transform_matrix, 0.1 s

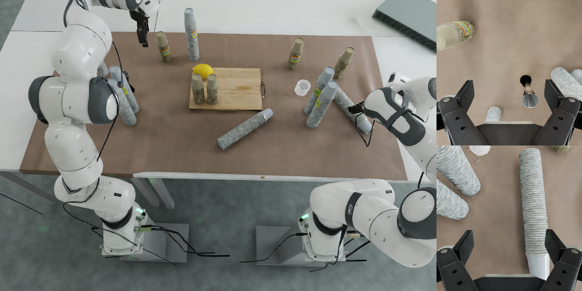R 402 -530 149, 42 22 -88, 46 -89 0, 83. L 629 321 261, 0 6 -100, -100 -8 -1, 83. Camera -272 -6 1130, 44 2 -90, 3 -100 -1
right matrix: 0.781 0.458 0.425 0.402 0.404 -0.889 0.217 -0.530 0.477 0.002 -0.879 0.149; gripper: 0.083
left matrix: 0.078 -0.997 0.004 0.629 -0.995 -0.078 0.059 0.321 -0.059 -0.008 -0.998 0.261; gripper: 0.083

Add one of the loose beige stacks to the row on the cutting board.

right matrix: 0.763 0.480 0.433 0.422 0.418 -0.877 0.236 -0.550 0.493 0.001 -0.870 0.126
left matrix: -0.056 -0.998 0.011 0.683 -0.986 0.057 0.159 0.304 -0.160 -0.001 -0.987 0.231
